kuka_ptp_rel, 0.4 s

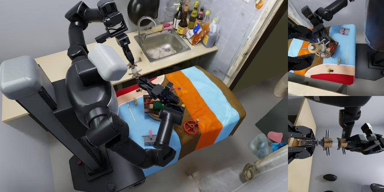R joints -37 -27 52 -96 -50 5 72, 285 119 293, -50 85 14, 86 51 -5, 11. L joints 73 95 109 -139 24 -28 -86, 263 169 408, 16 -35 -92, -1 93 -36, 34. Camera 32 -555 1146, 23 53 -82, 92 -40 0

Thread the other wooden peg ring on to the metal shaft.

R: GRIP(0.0)
L: PTP_REL {A1 0.70, A2 -0.09, A3 -0.62, A4 -0.67, A5 -1.53, A6 0.21, A7 1.13}
L: GRIP(30.6)
